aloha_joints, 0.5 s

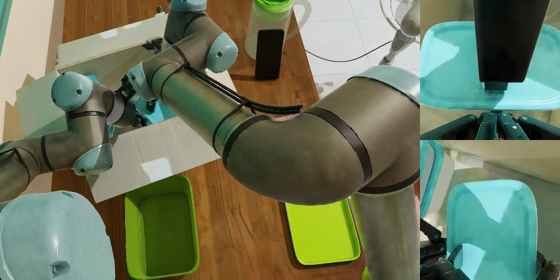R joints -62 -129 -80 -66 114 171, 624 45 66, -24 31 -92, 55 -73 -40, 84. L joints -83 -111 -118 -29 70 -122, 582 99 51, 23 -32 -92, -80 -60 1, 0. Camera 119 -26 901, 41 -5 -91, -12 -99 0
[-1.455, -1.943, -2.064, -0.499, 1.223, -2.131, 0.00, -1.076, -2.253, -1.391, -1.145, 1.982, 2.986, 0.95]

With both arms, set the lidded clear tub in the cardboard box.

[-1.457, -1.955, -2.068, -0.480, 1.217, -2.130, 0.00, -1.073, -2.263, -1.395, -1.135, 1.988, 2.986, 0.94]
